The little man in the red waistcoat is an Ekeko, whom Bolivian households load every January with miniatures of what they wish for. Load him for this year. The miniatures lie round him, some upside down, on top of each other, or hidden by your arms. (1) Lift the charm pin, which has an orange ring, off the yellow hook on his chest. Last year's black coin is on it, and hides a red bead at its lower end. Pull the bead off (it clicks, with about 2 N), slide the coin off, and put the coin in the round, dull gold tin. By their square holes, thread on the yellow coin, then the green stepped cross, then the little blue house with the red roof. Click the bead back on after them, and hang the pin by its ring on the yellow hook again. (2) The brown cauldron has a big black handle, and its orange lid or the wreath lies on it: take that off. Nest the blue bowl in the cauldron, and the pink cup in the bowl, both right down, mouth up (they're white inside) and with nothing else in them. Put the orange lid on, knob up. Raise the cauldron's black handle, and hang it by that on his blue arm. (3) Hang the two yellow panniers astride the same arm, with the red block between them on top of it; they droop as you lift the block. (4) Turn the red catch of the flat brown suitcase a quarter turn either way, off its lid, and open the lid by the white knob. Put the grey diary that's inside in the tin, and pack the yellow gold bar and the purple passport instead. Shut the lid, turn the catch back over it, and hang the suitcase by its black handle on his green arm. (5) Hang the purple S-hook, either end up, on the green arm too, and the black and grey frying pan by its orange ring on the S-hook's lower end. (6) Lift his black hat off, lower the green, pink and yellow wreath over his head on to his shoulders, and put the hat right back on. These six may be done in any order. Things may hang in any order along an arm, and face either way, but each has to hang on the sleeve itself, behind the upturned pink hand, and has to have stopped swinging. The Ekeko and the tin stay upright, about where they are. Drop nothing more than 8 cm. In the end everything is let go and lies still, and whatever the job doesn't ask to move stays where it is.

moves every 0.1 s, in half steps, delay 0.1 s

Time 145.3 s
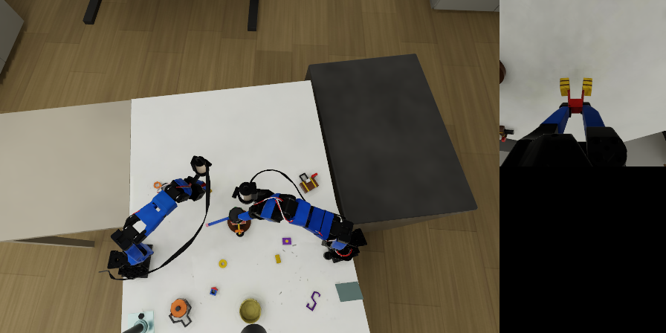C571 R489673291439575524539502592043 L458700310532587538573503432015

R535494524498514499500 L515470476503512499490
R551488532498522499500 L518462464500516500490
R559484537500526500500 L524450461504520498490
R536494522498514499500 L516470477504512498490
R511502505 L519474469504516498490
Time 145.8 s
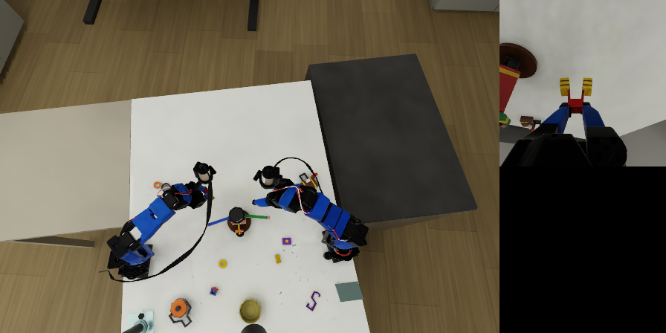C571 R501670299443575535555503583043 L463690302538585536564504423015

R503504499 L523466455503522499490
L527460456504524498490
L526464458504522498490
L526472458503522499490
L523478463502520501490
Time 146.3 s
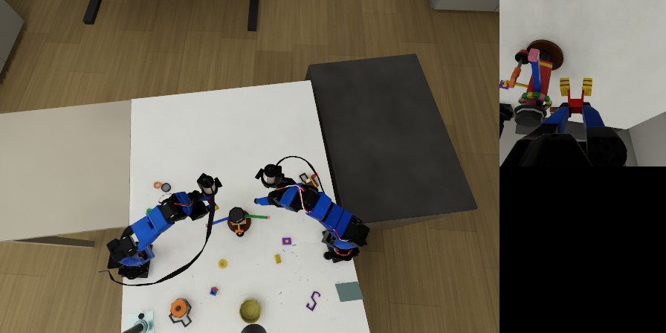C571 R502671299444575535555502583043 L468681293545584531551505414015

L516486475499514502490
L515500479498512503490
L515506479500512504490
L513510480499512506490
L512508481498510503490
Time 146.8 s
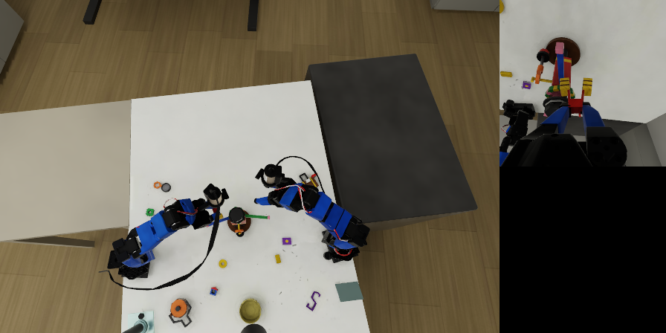C571 R502670299444575535555502583043 L472678286548584526540505409015

L511508486497508505490
L511508486499508506490
L511508486498508503490
L509508485500508504490
L506506490500506504490
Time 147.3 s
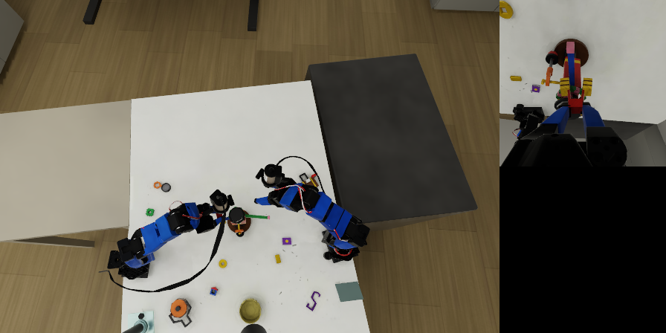C571 R502670299444575535555502583043 L474679283547586522534505406015

L503504495
L502504497
L502504497
L502506497
L502504497
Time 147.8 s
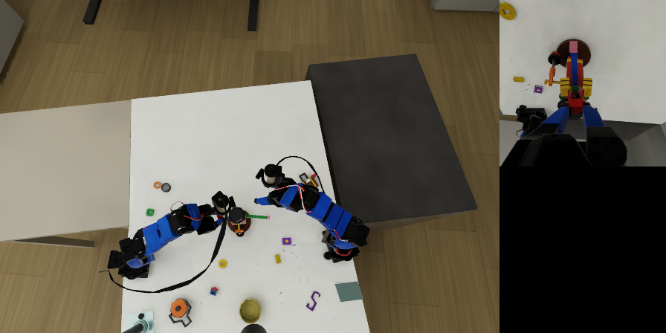C571 R502670299444575535555502583043 L474679283547586521533505406015

L501504498
L500504500
hold
hold
L500516500499498497490
L500528500
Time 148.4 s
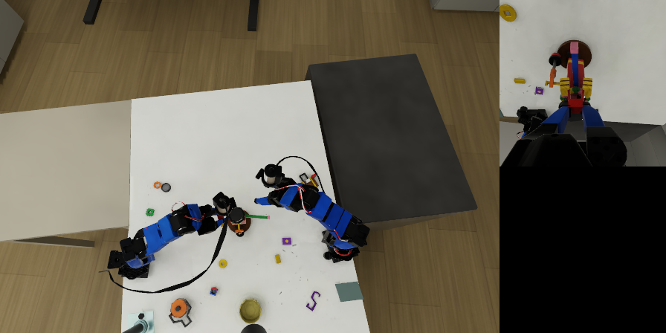C571 R502670299444575535555502583043 L475681282547586521533506406015

L498522499
L498516499
L500516500
L500510500
L500508500
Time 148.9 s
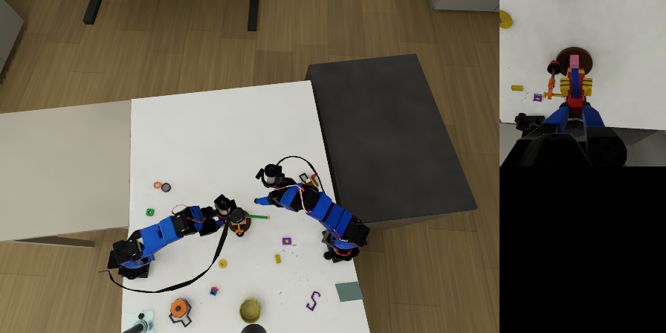C571 R502670299444575535555502583043 L474686282546586521533505406015

L500512500
L498512499
L498512499
L500512500
L500512500
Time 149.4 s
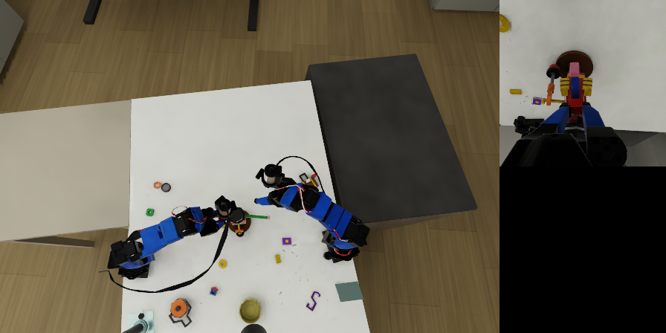C571 R502670299444575535555502583043 L474689282546586521533505406015

L500506500
hold
hold
hold
L500498500499498497520
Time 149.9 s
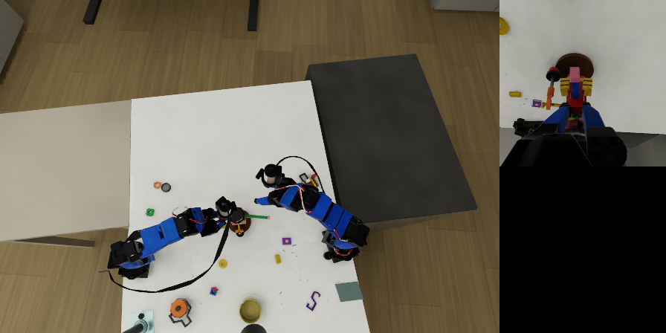C571 R502670299444575535555502583043 L474690282546586521533505406015

L500500500499498497520
L500500500500500500515
hold
hold
hold
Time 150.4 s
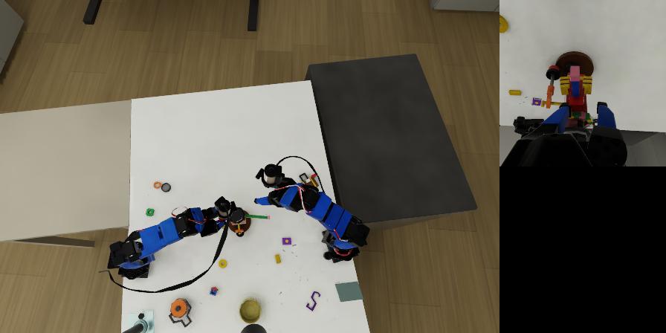C571 R502670299444575535555502583043 L475690282547586521533505406033

hold
L499484497
L499466494498502503500
L502458473497510508500
L505458454497518508500
L505486439496524510500
L502512436497526512500
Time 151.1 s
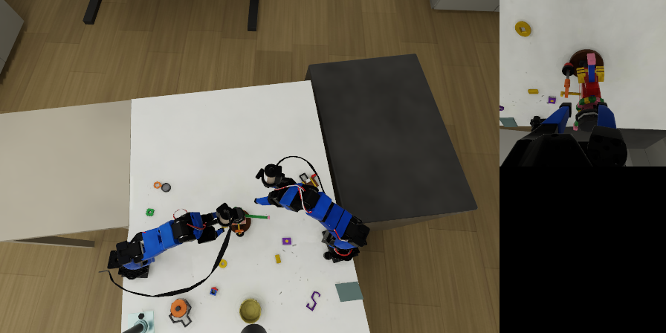C571 R502670299444575535555502583043 L475682275544589515523505403033

L500520446497520512500
L492522448496520514500
L488524440498524515500
L488518450498520511500
L485518453500520512500
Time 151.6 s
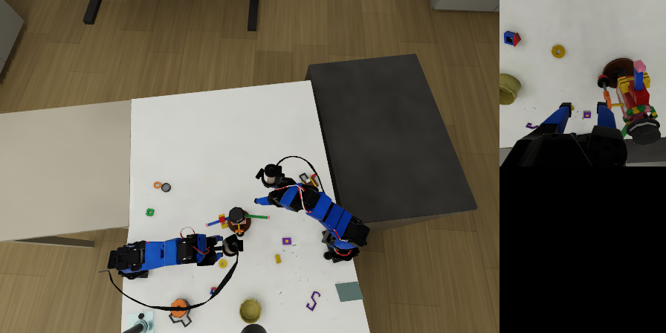C571 R502670299444575535555502583043 L474687260535593504501504400033

L480522445500526514500
L485518456500520512500
L481518458501520510500
L474524446502526513500
L480518460501520510500
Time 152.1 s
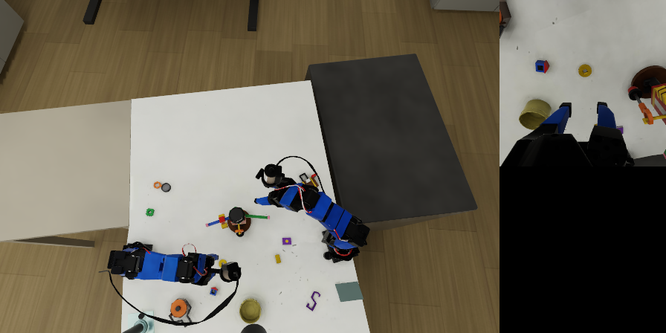C571 R502670299444575535555502583043 L469692247524597498481503402033

L478516463503520511500
L468522452503526514500
L476518464503520511500
L477516472504516509500
L474520470504518512500
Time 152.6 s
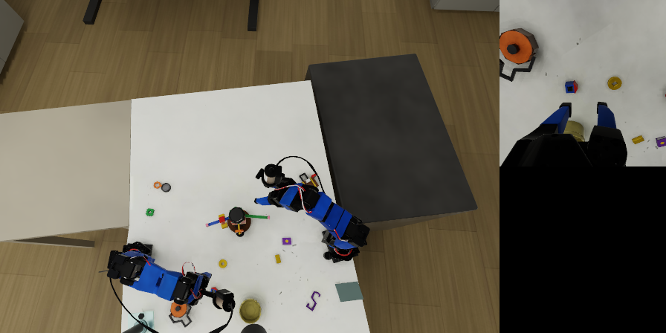C571 R502670299444575535555502583043 L463697236513599497461502408033

L471522470504520512500
L485512486501510506500
L486510489501508506500
L485510486502510504500
L485512486503510507500
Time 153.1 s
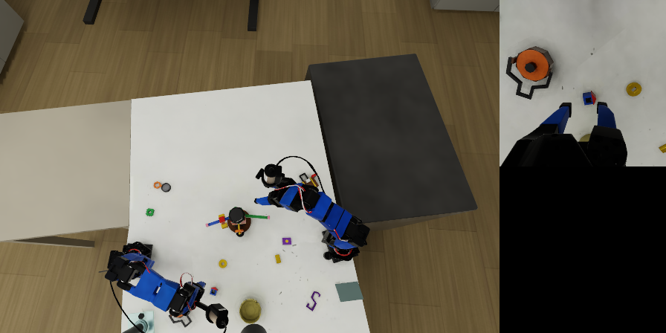C571 R502670299444575535555502583043 L457700231506600498450502414033

L487510490503508507500
L488508493502506504500
L488508493502506504500
L489508491502506504500
L491506492501506503500
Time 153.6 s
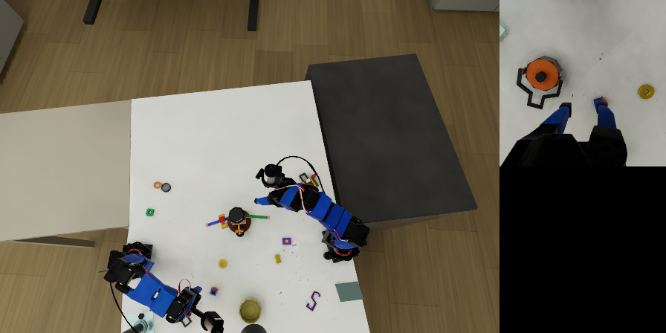C571 R502670299444575535555502583043 L454702228503600500444501417033

L493506496
L498504499
hold
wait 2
L495500481498512499500
L490500459498526496500
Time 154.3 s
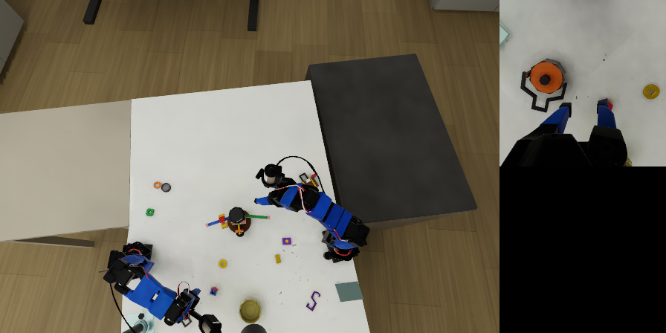C571 R502670299444575535555502583043 L453703227501600500441501419033

L484504450500530500500
L480504450502528501500
L478504449502528501500
L481502451500526500500
L488500469500516500500
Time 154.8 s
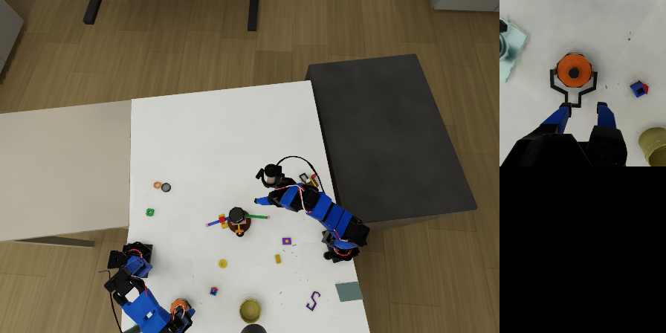C571 R502670299444575535555502583043 L448704214502600500423501436033

L496514491502506501500
L500526500
L500518500
L499516502
L500518500
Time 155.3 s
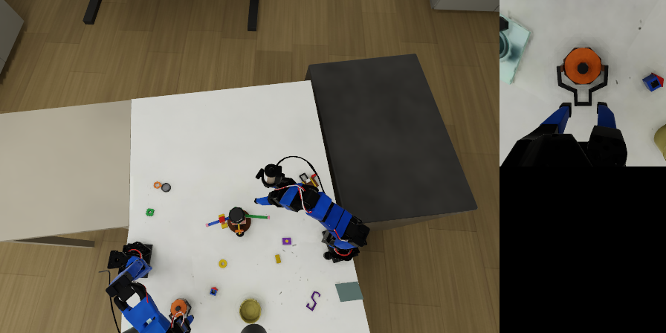C571 R502670299444575535555502583043 L448707211502600499421501439033

L498520503
L499512502
L499512502
L499514502
L499516502
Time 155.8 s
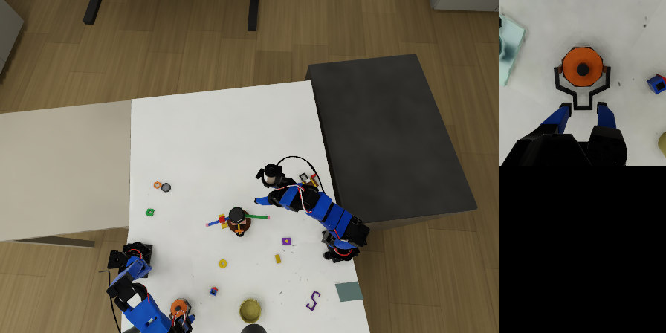C571 R502670299444575535555502583043 L448711211502600499421501439033

L499516502
L499510502
L499504502
hold
hold
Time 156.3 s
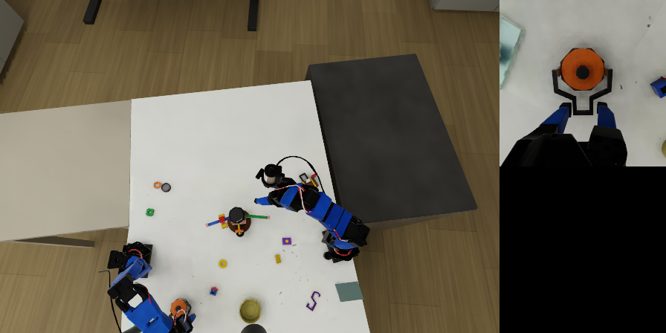C571 R502670299444575535555502583043 L448713211502600500421501439033

L504500505500498500466
L510496506498496499466
L507498507498496499478
L506498506498496499478
L504500505500496500478
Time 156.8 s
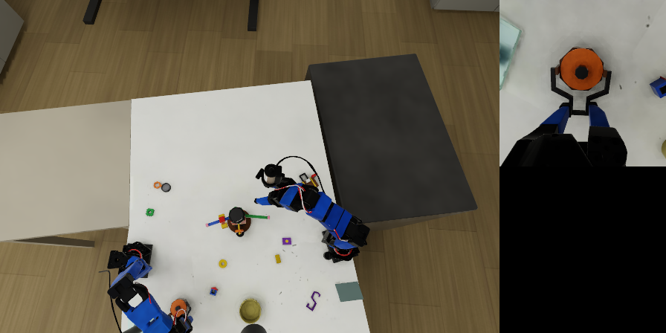C571 R502670299444575535555502583043 L448713211502600499420501439022

L504500505
L505500503
L505498503
L503498502
hold
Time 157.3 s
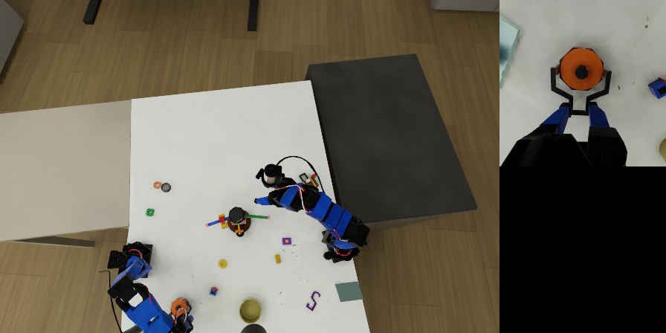C571 R502670299444575535555502583043 L448713212502600499421501439022

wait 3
L500488500
L500474500
L503462499
L503452495
L503462495
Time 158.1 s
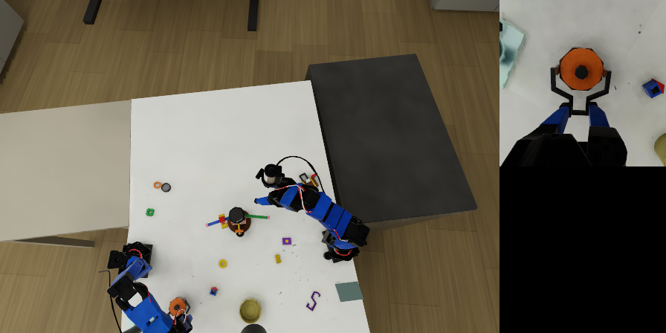C571 R502670299444575535555502583043 L448708212500600502421501438022

L502476497
L501488498
L502492497
L501494498
L501494498
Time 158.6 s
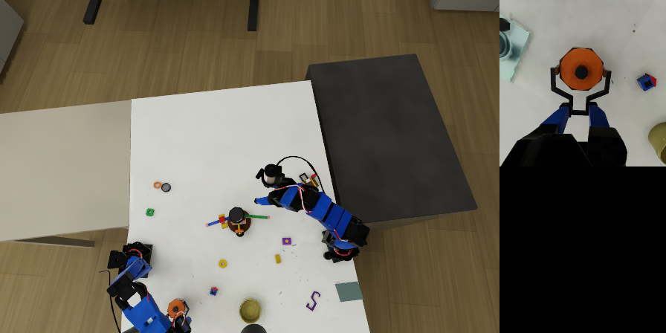C571 R502670299444575535555502583043 L448705212501600501421501438022

L499494497
L501496498
hold
hold
hold
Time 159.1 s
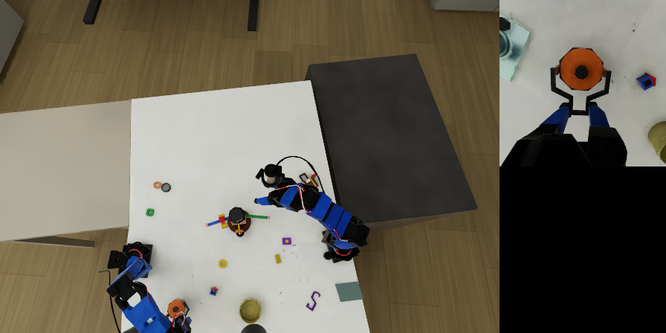C571 R502670299444575535555502583043 L448704212501600500422501438022

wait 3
L511498516493490493490
L523496531485476486490
L527496543483472482490
L525496546484472483490
L522496549486472482490
L520496548485472479490
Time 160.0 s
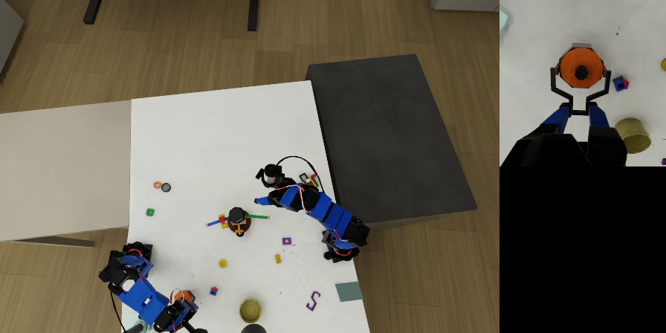C571 R502670299444575535555502583043 L455701221517598488435502424022

L517494548487472480490
L516494550487472480490
L514494549488472478490
L510494549490474478490
L507494549490472478490
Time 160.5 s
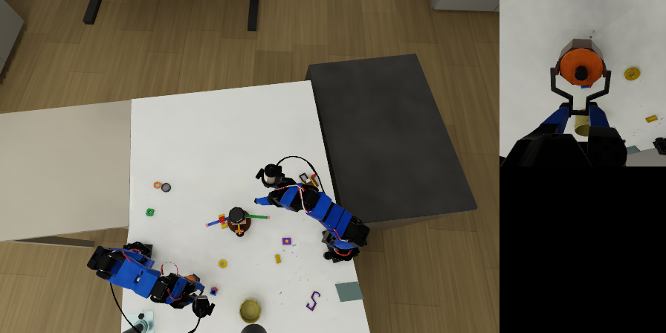C571 R502670299444575535555502583043 L459699233540590484456503410022

L507494549491472476490
L504494550493472474490
L502494550494472475490
L498492548494472475490
L497492547495472474490
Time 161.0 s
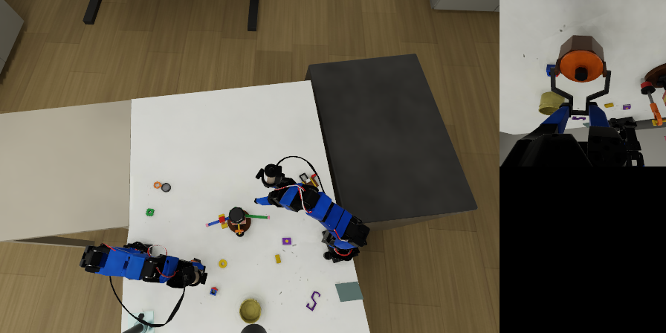C571 R502670299444575535555502583043 L460696246563577491480504402022

L497494547497474475490
L494494548497472475490
L490492546500472474490
L490492546501474472490
L495492546502472473490
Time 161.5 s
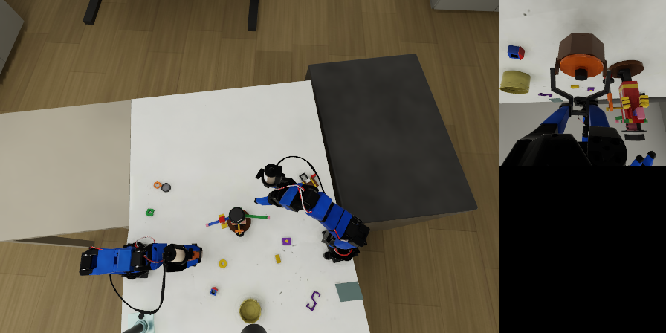C571 R502670299444575535555502583043 L458693258580560507506504400022

L498492548504472474490
L502496546505474477490
L504500540503478483490
L502502532501482487490
L500504519501490494490
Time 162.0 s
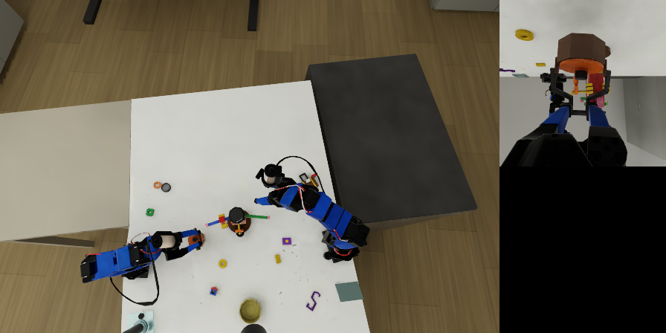C571 R502670299444575535555502583043 L459691269587541527528504404022

L500506514500492496490
L503502518503492492490
L501502517501490494490
L499504516500492496490
L502504515501492494490
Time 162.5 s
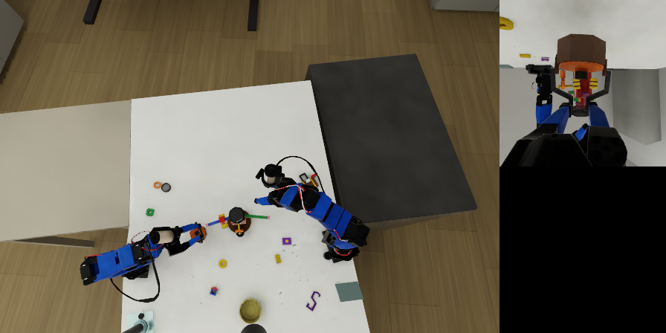C571 R502670299444575535555502583043 L459690274587534535537503407022

L502504515501492494490
L502506513500494496490
L500506507
L498506503
L499504502
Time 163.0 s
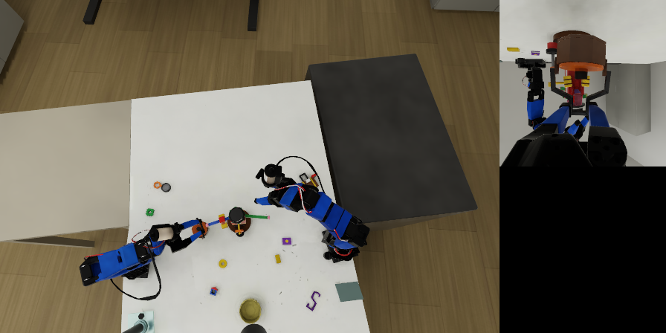C571 R502670299444575535555502583043 L460690277587530539540503408022

L499504502
L497506501
L497504501
L500504500
hold
hold
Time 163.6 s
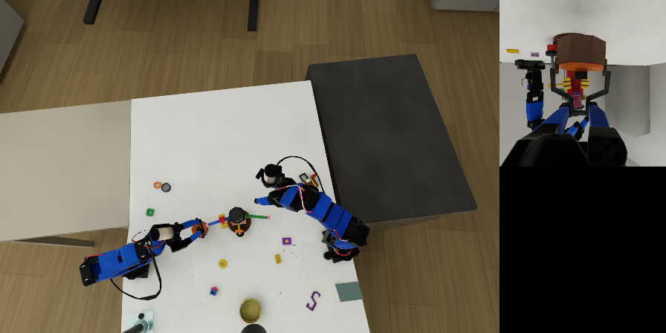C571 R502670299444575535555502583043 L459691277587530539541503409022

L507500500504502493490
L516500501510504487490
L519502500508504484490
L516500501503502480490
L514502500501502484490
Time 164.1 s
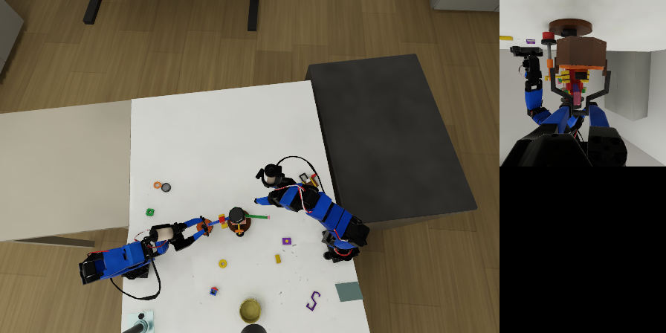C571 R502670299444575535555502583043 L462689278590516541541502409022

L510502499501502491490
L510506499501502491490
L513502498502502482490
L514504500502502482490
L515502498502504485490
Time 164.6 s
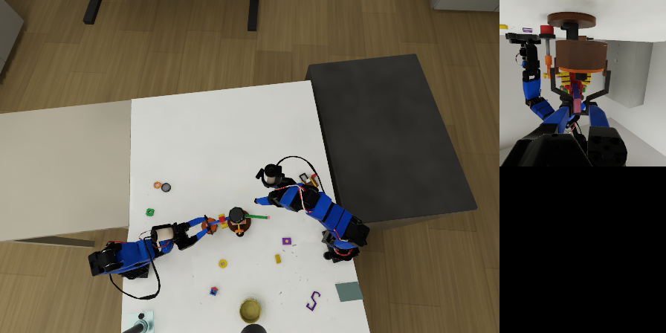C571 R502670299444575535555502583043 L464690279591504541541498409022

L511504497501504494490
L507498497
L505494496
L505496496
L505496496
L505496496
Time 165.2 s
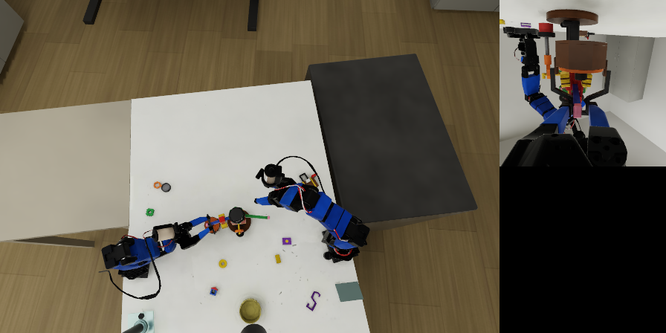C571 R502670299444575535555502583043 L465691279591501541541497409022

L503496495
hold
hold
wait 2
L503506502503500502490
L506512501507500504490
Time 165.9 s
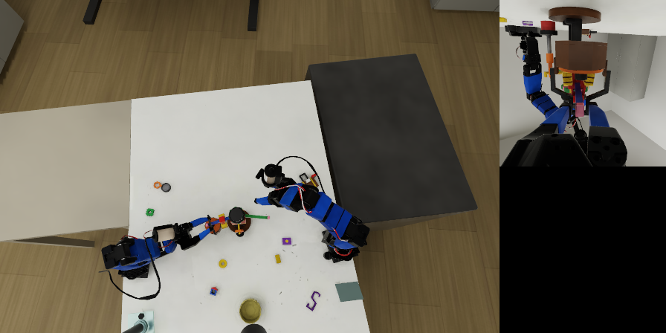C571 R502670299444575535555502583043 L466691279592499540540497408022

L506516501507500504490
L505514503507500504490
L505514503506500506490
L502508501
L498506499
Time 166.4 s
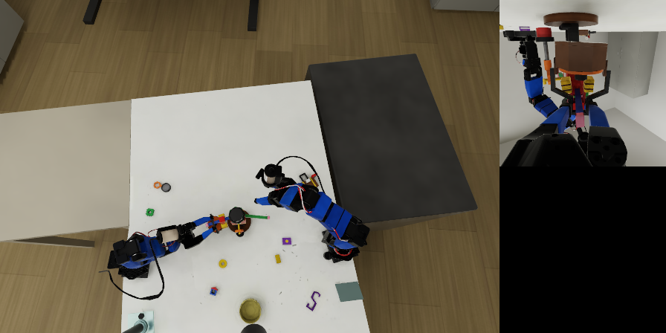C571 R502670299444575535555502583043 L468693279592498540540503408022

L497508501
L497506501
L498506499
L498506499
L500504500
L500506500
L497504501
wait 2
R494482475502490504495 L500502500500500500514
R488466450505478508495 L500502500500500500511
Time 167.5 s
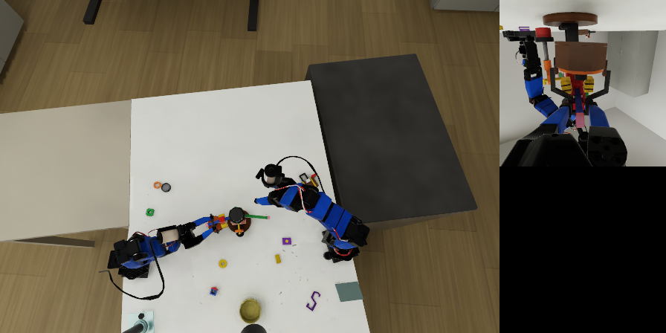C571 R502671299445576534555502583043 L468693279592498540540503408023

R487466449505478508489 L500502500500500500509
R486472447504476509489 L492498497496500507500
R483478436505470510489 L484500492492500516500
R485496437507472519492 L479478492493500515500
R492506464505484515495 L484472495496500507500
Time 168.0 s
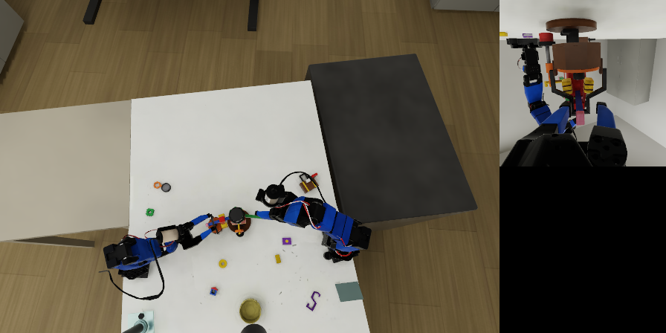C571 R499663285431568525536503593027 L466693278592507540539503408032

R494520468504486509500 L486458496498500503500
R494510475504488509500 L488470497499500506500
R496522472504488517500 L488468497500500500500
R492536464506484528500 L488478497
R490552459506482525500 L496476500
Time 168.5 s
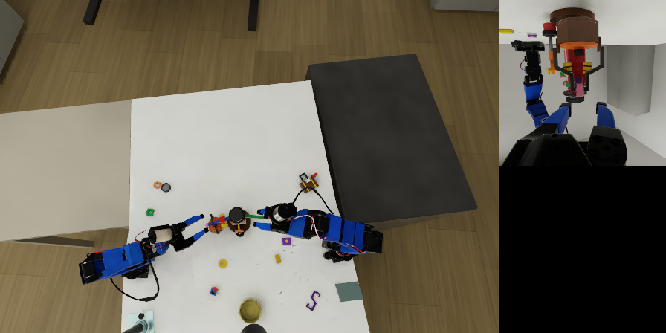C571 R497666278419555520525503597024 L462686277591516539539503408032

R492552460505482526500 L499490502
R492552460505482526500 L499494502
R492556460503482525500 L499496502
R493558462502484527500
R495558466502484527500 L500496500
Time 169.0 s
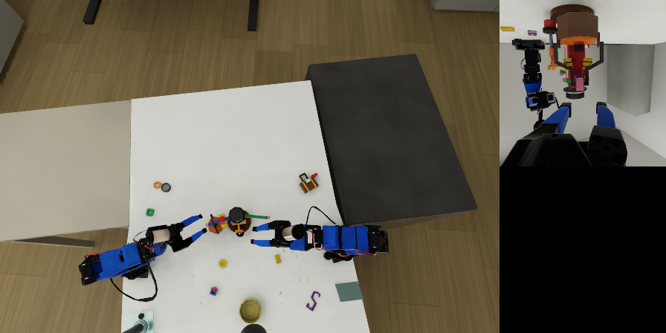C571 R495678268404528509510503599024 L462685277591515539539503408032

R490564489504494524500
R485556512505504522500
R490538513504504512500
R492528514504506505500
R491522518503508507500
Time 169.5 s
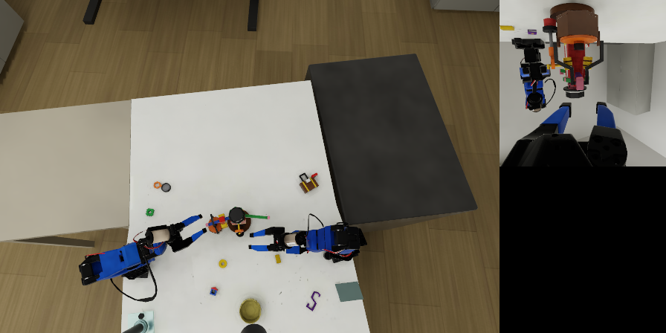C571 R493693267401510507508503600024 L462685277591515539539503408032

R494524517502506504500
R493516515502506504500
R493514512
R495510508502504504500
R495510508504504505500
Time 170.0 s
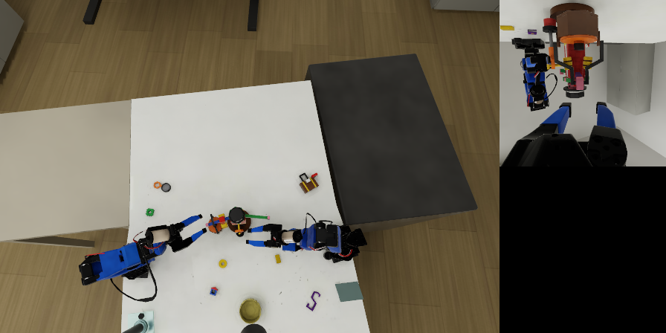C571 R492698270401509512512503599024 L462685277591515539539503408032

R496512510
R496510510
R496508507502502504500
R495502504
hold
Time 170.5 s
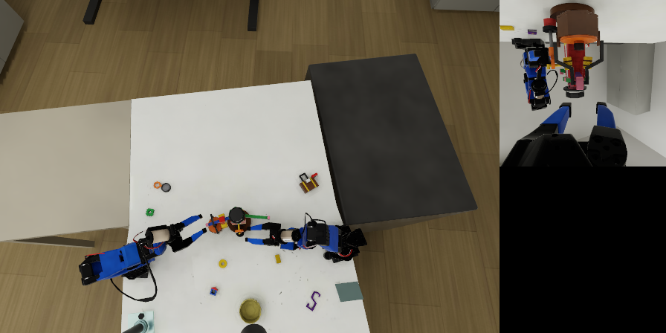C571 R491700272401507514514502599024 L462685277591515539539503408032

hold
hold
R489502503501500498500
R482506503
R489504503
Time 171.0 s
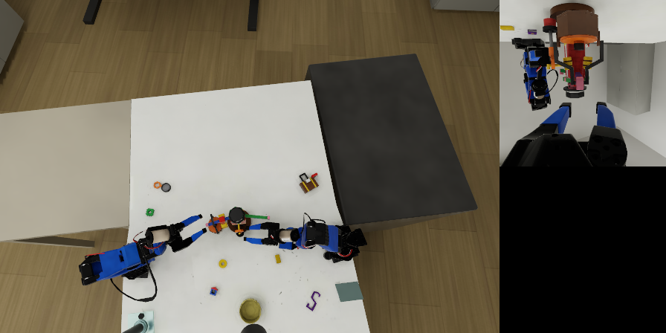C571 R490700272401506515515502599024 L462685277591515539539503408032

R487502502
R485504502
R485502502
R486502503
R486502503
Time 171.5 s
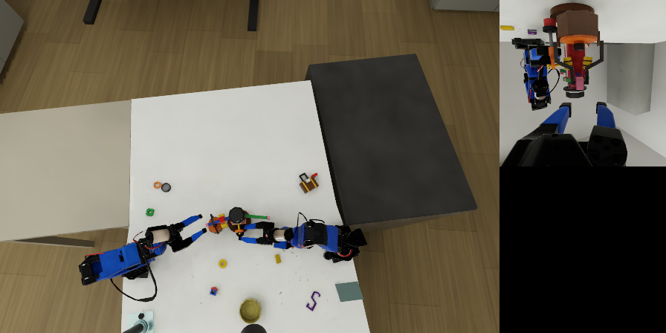C571 R486701273401506515515502599024 L462685277591515539539503408032

R486504503
R490502501
R496502500
hold
hold
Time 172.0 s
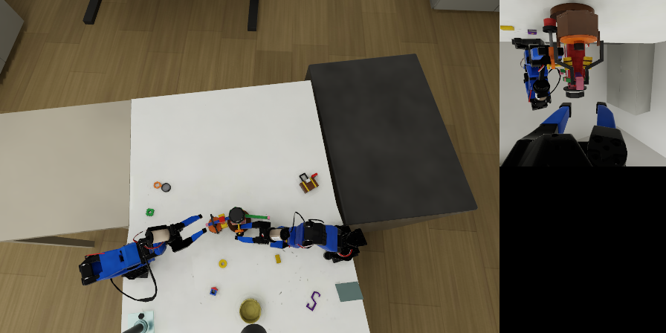C571 R484701273401506515515502599024 L462685277591515539539503408032

hold
R501502494500498496475
R501502487500496496475
R501502484501494498487
R501500491500496500491
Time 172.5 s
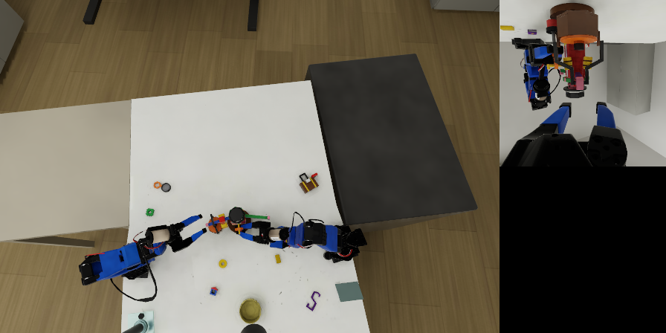C571 R484701273401507515515501599009 L462685277591515539539503408032

R501500491500496500491
R501498491500496500491
R500498493
R500498493
R500498493
R500498493
hold
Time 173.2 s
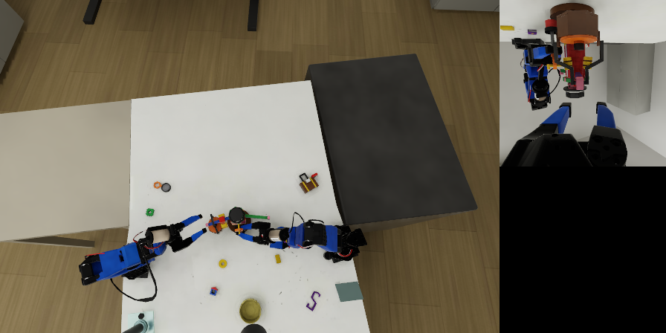C571 R484701272401507514514501599009 L462685277591515539539503408032

hold
hold
R500492500
R500486500
R500492500
hold
